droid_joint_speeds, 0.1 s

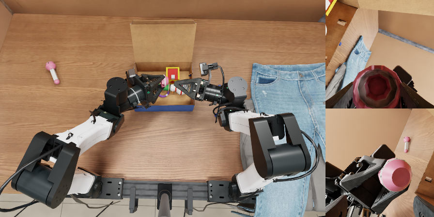R joints 11 100 33 67 -65 68, 326 -35 199, 25 97 0, 36 -10 -93, 60. L joints -21 87 31 39 30 -100, 342 20 183, 58 -78 -24, 38 0 92, 41. Camera -8 6 910, 33 1 -94, 3 -100 0

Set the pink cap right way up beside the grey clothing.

[0.14, 0.05, 0.07, -0.21, -0.07, -0.73, 0.36, 0.33, -0.05, 0.19, -0.70, 0.63, 0.01, 0.62]
